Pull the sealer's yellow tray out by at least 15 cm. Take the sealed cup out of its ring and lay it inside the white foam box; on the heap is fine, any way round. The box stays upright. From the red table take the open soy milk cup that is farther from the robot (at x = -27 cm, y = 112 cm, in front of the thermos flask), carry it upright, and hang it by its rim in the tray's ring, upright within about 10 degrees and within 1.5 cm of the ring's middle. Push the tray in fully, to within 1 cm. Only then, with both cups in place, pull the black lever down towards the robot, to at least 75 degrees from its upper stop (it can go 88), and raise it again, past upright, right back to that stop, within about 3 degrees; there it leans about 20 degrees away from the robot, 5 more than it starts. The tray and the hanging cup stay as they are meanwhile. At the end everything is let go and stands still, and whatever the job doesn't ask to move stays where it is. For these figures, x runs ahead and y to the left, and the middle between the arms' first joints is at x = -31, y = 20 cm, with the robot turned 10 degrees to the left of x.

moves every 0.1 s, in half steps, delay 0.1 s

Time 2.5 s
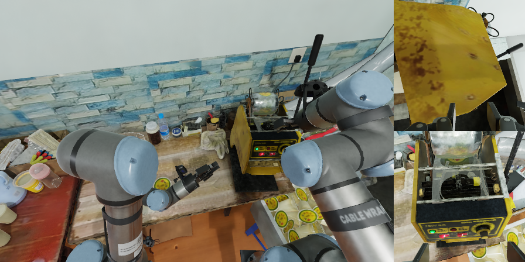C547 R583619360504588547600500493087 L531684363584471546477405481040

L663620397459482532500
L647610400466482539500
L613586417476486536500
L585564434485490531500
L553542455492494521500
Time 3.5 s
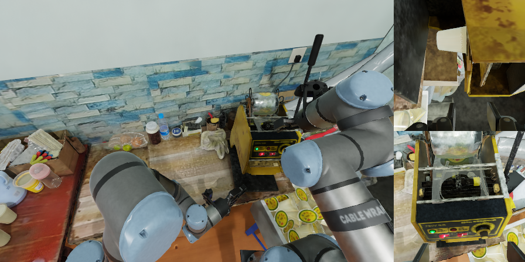C547 R583619360504588547600500493087 L557703346581500558500400500040

hold
hold
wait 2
L511498509
L522498518
L550498539
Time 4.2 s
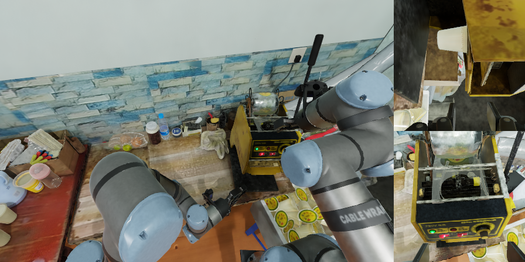C547 R583619360504588547600500493087 L557703346581500558500400500040

L575502556
L597502572
L614502584
L614502584
L611502581
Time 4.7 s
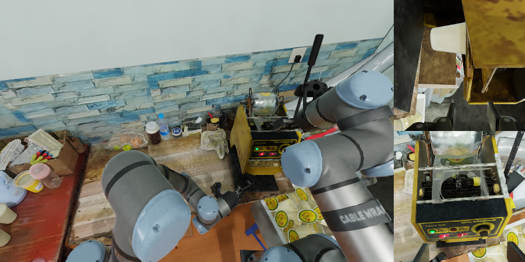C547 R583619360504588547600500493087 L572702357581500558500400500040

L596504570
L581504558
L560504542
L543506530
L526506519500500500460
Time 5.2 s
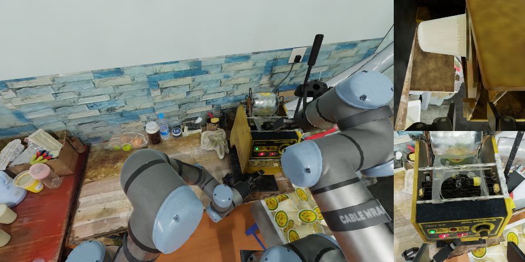C547 R583619360504588547600500493087 L584702366581500558500400500040

L515506510500500500460
L507506487500500500460
L503506468
L500506436500500500472
L499500411500500500485
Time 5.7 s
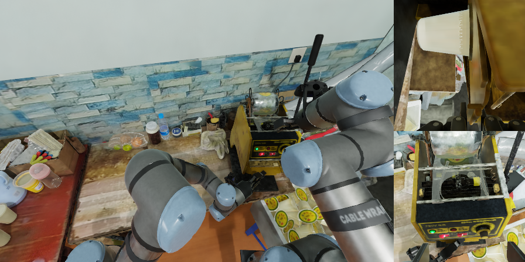C547 R583619360504588547600500493087 L585703364581500559500400500014

L499498387500500500486
L498498373500500500486
L499498365
L500498361
L499498365
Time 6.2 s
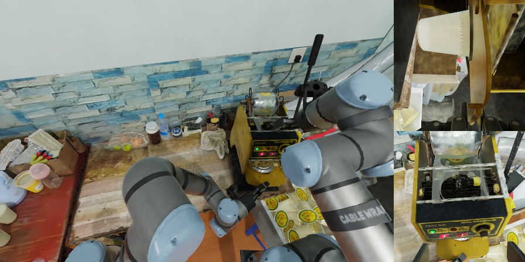C547 R583619360504588547600500493087 L585703347581501559501400500014

L499498369
L499498387
L499498403
L499498432
L501498454
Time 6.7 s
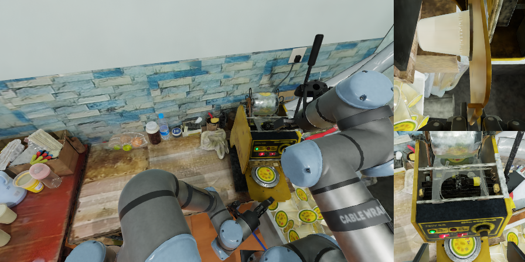C547 R583619360504588547600500493087 L585703330581501559501400500014

L497498470500502498520
L492498479500502498520
L473498471500506498520
L451496463500510500520
R505510492502498500500 L423506450509516507513
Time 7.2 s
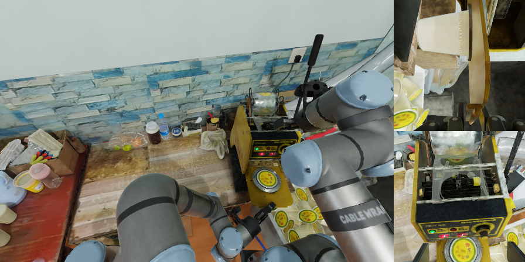C547 R583619360504588547600500493087 L583703325582500557500400500034

R507522487506494501500 L401514442521522514500
R519550468514486499500 L394536451548528527500
R527574452520480500500 L395556462572534539500
R534598439526474501500 L415574486596532548500
R539614431532470501500 L435588508613530553500
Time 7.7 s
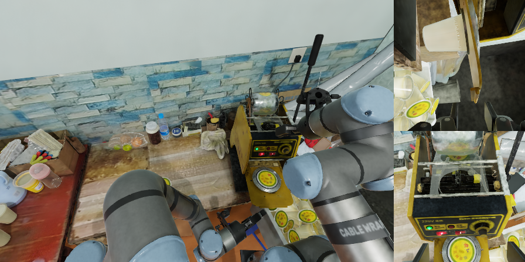C547 R586626356501585552600500499087 L569707318589499546511403478034

R539628429536466502500 L460596536625526555486
R537634431538464504500 L478596558631524555486
R532642437540462504500 L498588586632520551486
R528646442542460506500 L513580608632520547490
R519650454541458508500 L531564630621518540500
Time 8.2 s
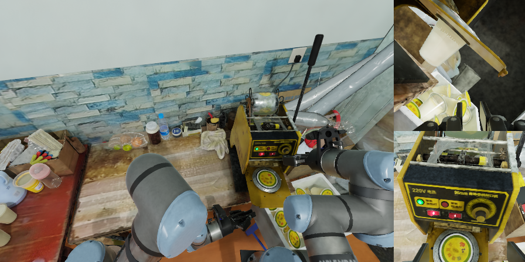C547 R591646346488574566598501517087 L565720326594500533527444422020

R512654463543458510500 L546552643611518535500
R505656474543456512500 L560540641590516527500
R498656480545456514500 L571528632570514521500
R491654487543456516500 L582518609547510513500
R487652493542458518500 L590512587529508509500
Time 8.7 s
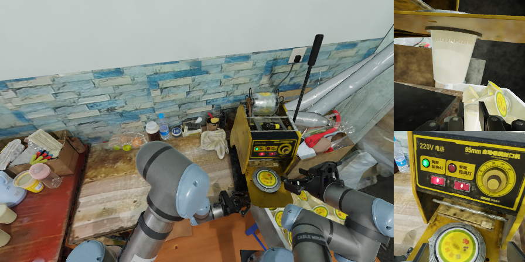C547 R593670343467557575592501540087 L574726346597500525524493403020

R486628495534464517500 L584508565516506504500
R486606497529470515500 L578506548508504503500
R488572495519480510500 L555504530
R492544495513488507500 L536504518
R496524498508494505500 L521504510
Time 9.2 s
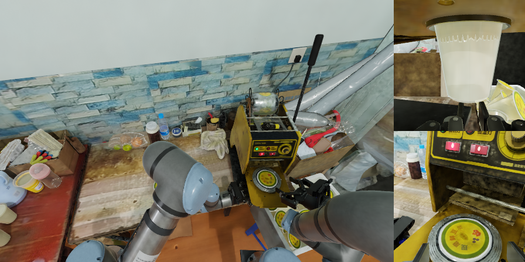C547 R591687343451542576584500554087 L585727355598500522522500402020

R498512498 L510506505
R498506500 L504506502
L502506500
L500506500
L500504500
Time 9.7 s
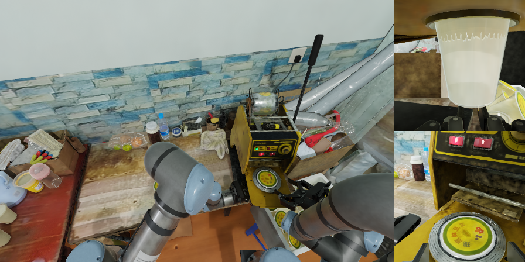C547 R591688343449540576583500555087 L587727355598500522522500402020

hold
hold
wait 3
L498492498
L498486498
L496470496
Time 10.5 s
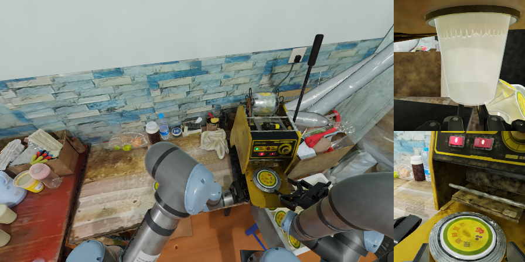C547 R591688343449540576583500555087 L587727355598500522522500402020

L496454496
R497504506 L499442494
R495510512 L499432494
R485524527 L501430494
R478536538 L501432494
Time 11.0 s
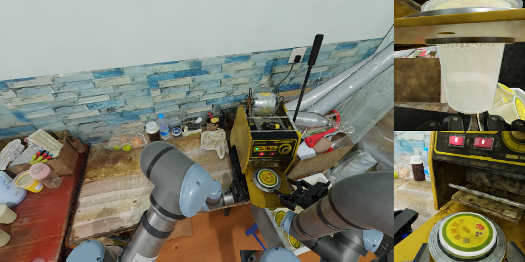C547 R590689344449540576583500555087 L586720354598500522522500402020

R469538549 L500446496
R466536557 L500460498
R464528557 L500472498
R464520557 L500482500
R469512547 L500488500
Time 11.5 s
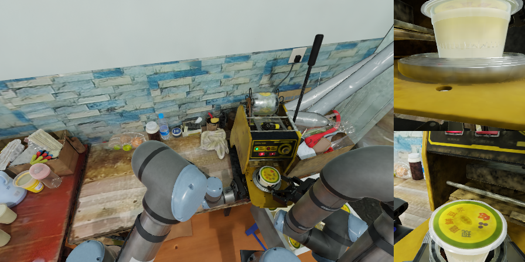C547 R586694351449540576583500555087 L586714354598500522522500402020

R474508538 L500492500
R483504526500500500460 L500494500
R490502515500500498460 L500494500
R495502510500500498460
R498500504
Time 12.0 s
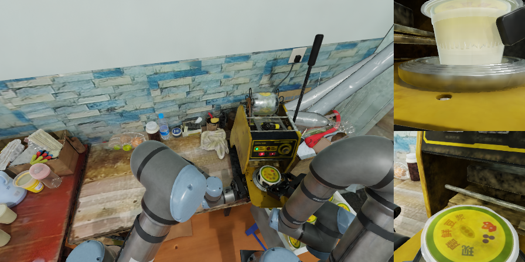C547 R583695356449541576583500555081 L586713354598500522522500402020

R498500502500500500460
R500500502500500500460
R500500500500500500460
R500500500500500500460
R500494500 L496506500
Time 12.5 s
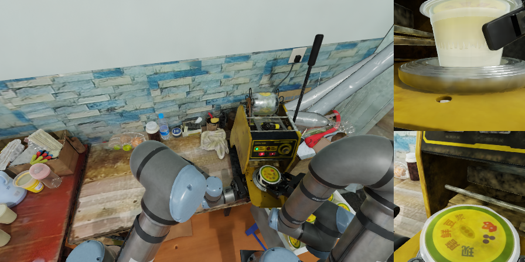C547 R582695356450541576583500555073 L586713354598500522522500402020

R500486500 L490510497
R500468500 L469520493
R500450498 L447530489
R500432496 L409534481
R501420492 L380534474
R506420482498500500490 L344522475500496502500
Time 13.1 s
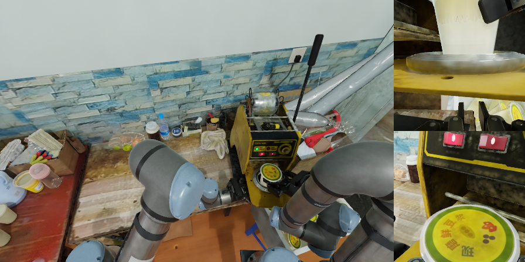C547 R582688356450541576583500555073 L579716352598500522522500402020

R509424473496500498490 L319508476500490502500
R532440457490502495490 L298492492498478504500
R554452443487502493490 L286478509497466506500
R591468429479504486490 L278462530495450508500
R623480418472504483490 L274450548495438510500
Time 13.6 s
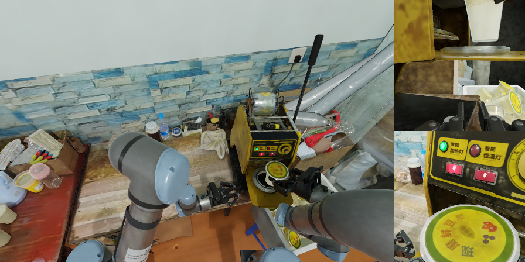C547 R587679351451546574584500555073 L550716352595502532532500405020

R644496408464506476490 L275438564493426511500
R659510397456506474490 L275430576493418513500
R664534386451506469490 L277424584491410513540
R663552377445504466490 L278420591489404513540
R647580378447504469490 L276422594487400511540
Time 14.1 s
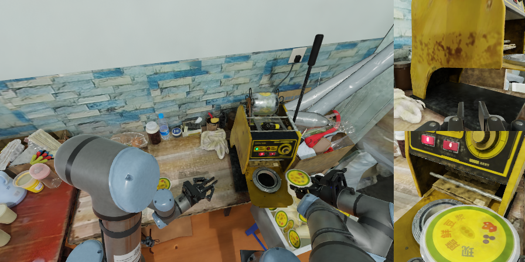C547 R609681338461566565586500551073 L517705363574508567567500426020

R630602382449502471490 L276424594485396509540
R607628392456502476490 L270432592485396507540
R590648402462502480490 L268438590487398507540
R569666416470502483490 L264448585489402505528
R551680429477502488490 L261458579490404503527
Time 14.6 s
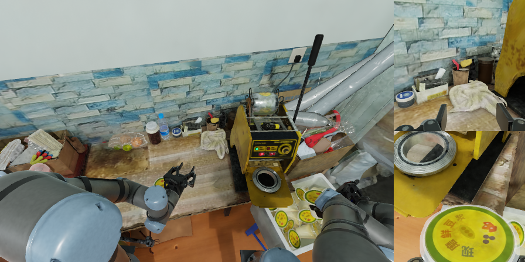C547 R627699322473584547586500550073 L483694378529516594596500471070

R534690443483502490490 L256472572492408501518
R523696454489502493490 L253480564494410501505
R511698467492502495490 L250490554494414499500
R504698476 L249496544496418500500
R500684484 L248502531496420500500
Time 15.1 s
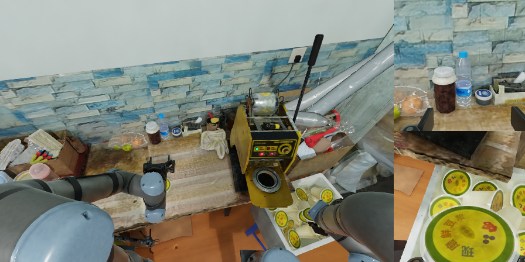C547 R632728315477588541587500550073 L446690389483520597598500517088

R497672490 L247506521498424500500
R497646494 L246510505498426500500
R496626496 L247512495498428500500
R498604498 L247516481498430500500
R498586498 L248518469498432500500
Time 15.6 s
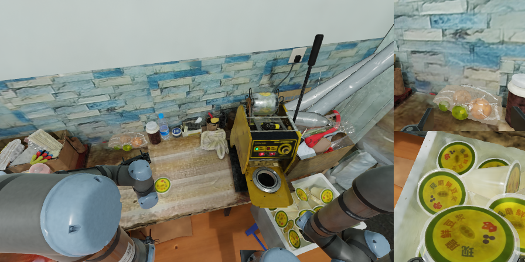C547 R632751314477589540587500549073 L408690391448520583584500554088

R500566500 L251522455498434500500
R500548500 L254526446500436500500
R500530500500500502515 L258530432500438500500
R500518500500500502515 L260534422500438500500
R500510500500500502515 L266540411500440500500
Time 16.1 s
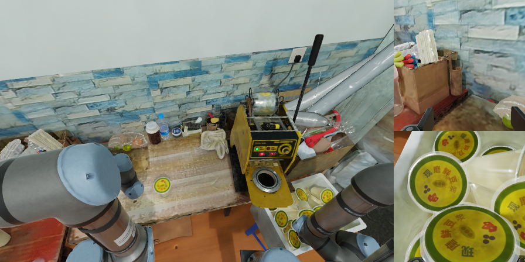C547 R632759314477589540587500549073 L371693384423520561562500579088

R500504498502500500515 L271546401498440500500
R501492494502500500515 L278552390498440500500
R503482490 L283556382498440500500
R510462481 L289562375498440498500
R515442473 L294566367500440498500
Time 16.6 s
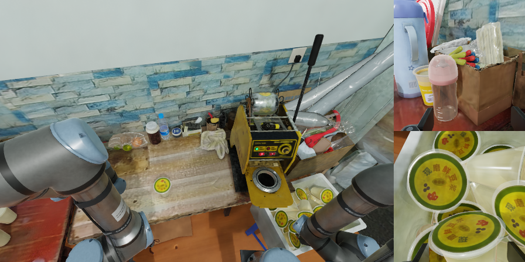C547 R632759313477588541587500549088 L337700369408520534534500594088

R517418470 L299570360500440498500
R517400468 L303572356500440500500
R513378471 L315572357500442500500
R510362477 L327572360498444500500
R506362484 L357562381498454500500
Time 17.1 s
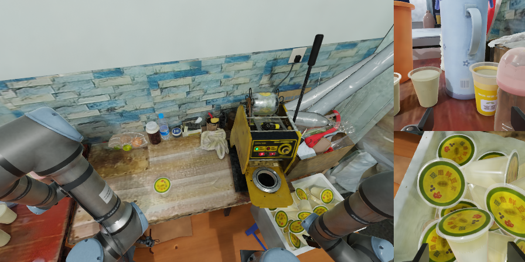C547 R635745309477588541587500549088 L307710348402521504504499600088

R501368490 L385554400498462498500
R500398496 L422538432500474498500
R500424498 L452526457500484498500
R500452498 L474516475500492500500
R500472500 L487510487
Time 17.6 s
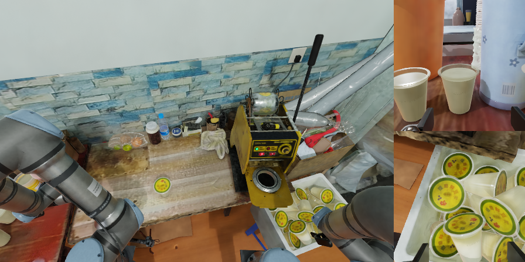C547 R635729308477588541587500549088 L293716337403521489489500599088

R500484500 L495508491
R500492500 L498506496
R500496500 L500506498
L502504498
hold
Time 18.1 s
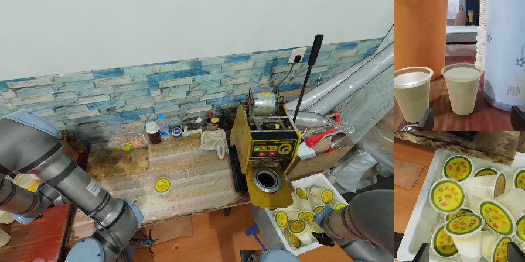C547 R635727308477588541587500549088 L292717336403520488488500599088

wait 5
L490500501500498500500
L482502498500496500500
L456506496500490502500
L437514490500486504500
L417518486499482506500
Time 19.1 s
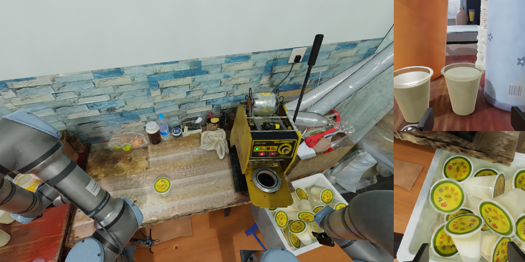C547 R635727308477588541587500549088 L290717335403520486486500599088

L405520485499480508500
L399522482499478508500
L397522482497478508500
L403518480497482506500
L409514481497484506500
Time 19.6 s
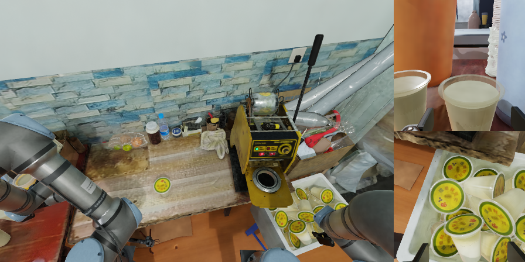C547 R635727308477588541587500549088 L276720333404517476476500597088

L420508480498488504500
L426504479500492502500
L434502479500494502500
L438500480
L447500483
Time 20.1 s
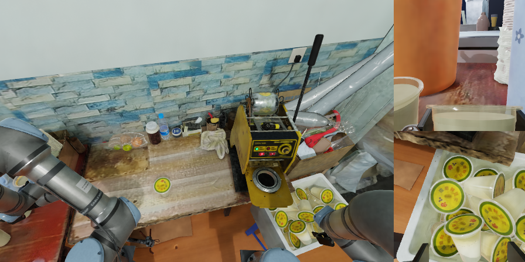C547 R635727308477588541587500549088 L265721330405515471471500596088

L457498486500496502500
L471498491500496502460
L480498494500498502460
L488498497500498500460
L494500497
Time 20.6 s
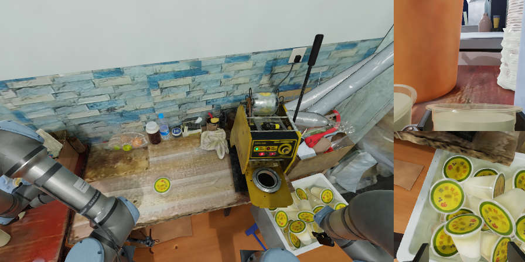C547 R635727308477588541587500549088 L260721329406514470470500595082

L496500498500500500460
L498500498500500500460
L498500498500500500460
hold
hold
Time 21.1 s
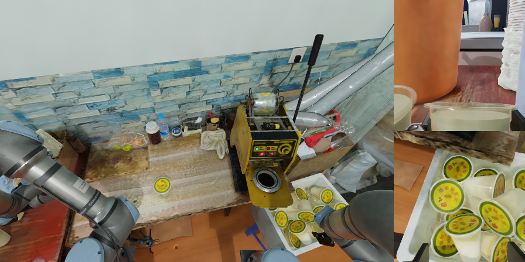C547 R635727308477588541587500549088 L259721329406514470469500595082

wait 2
L502500502500500504490
L504498502497500506490
L510496503497500512490
L514494503494500518490
L518492506492500523490
L522490506491500527490
L522490506491500527490
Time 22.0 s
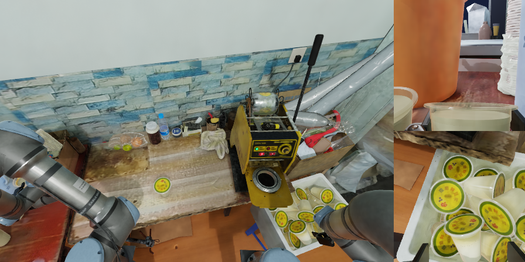C547 R635727308477588541587500549088 L260720329405505470470500595082

L522490506491500525490
L518492504494500520490
L514496503495500514490
L510498503497500510490
L506500503
